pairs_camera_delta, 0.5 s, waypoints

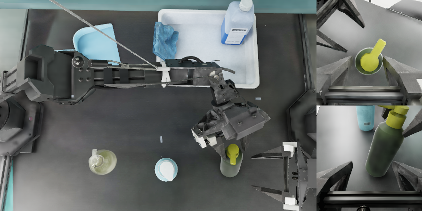R 239 162 688, -90 2 43, 10 -96 27, 64. L 178 108 665, 33 84 43, -90 41 -11, 48. Camera 803, -1 -26 -97

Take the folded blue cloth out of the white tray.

R: position x=+19 y=-10 z=-34 rotation rx=-2.5 ry=-2.1 rz=-5.5 grip=-1 | L: position x=-40 y=-71 z=-10 rotation rx=+10.9 ry=+4.1 rz=+0.0 grip=-1
